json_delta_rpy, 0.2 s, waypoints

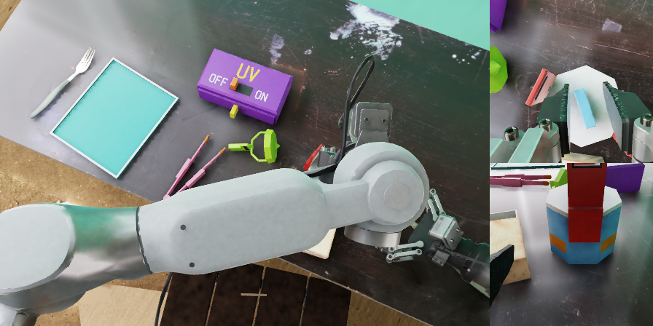R 590 -140 67, 34 89 -29, 93 -36 0, 100. L 637 -54 125, 38 5 -92, 16 -99 1, 24. Camera 368 34 863, 28 8 -96, 28 -96 0

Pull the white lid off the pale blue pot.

{"right": {"position": {"x": 0.3, "y": -0.9, "z": 0.1}, "rotation": {"roll": -0.1, "pitch": 0.1, "yaw": -0.3}}, "left": {"position": {"x": 0.9, "y": 0.2, "z": -1.1}, "rotation": {"roll": 0.1, "pitch": -0.3, "yaw": -0.5}}}
